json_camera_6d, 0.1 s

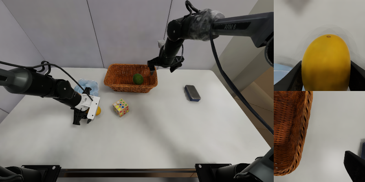R 124 -102 530, -4 42 91, 98 -17 12, 99. L -222 92 513, 9 44 89, -11 90 -43, 56. Camera 483, 2 -66 -75
{"right": {"position": [0.124, -0.102, 0.530], "rotation": [-0.200, -0.893, 0.403, 0.979, -0.167, 0.116], "gripper": 0.099}, "left": {"position": [-0.222, 0.092, 0.513], "rotation": [0.990, 0.056, -0.129, -0.107, 0.895, -0.433], "gripper": 0.056}}

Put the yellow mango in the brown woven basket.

{"right": {"position": [0.126, -0.101, 0.530], "rotation": [-0.202, -0.893, 0.402, 0.979, -0.170, 0.116], "gripper": 0.099}, "left": {"position": [-0.222, 0.090, 0.510], "rotation": [0.991, 0.054, -0.127, -0.104, 0.894, -0.435], "gripper": 0.015}}
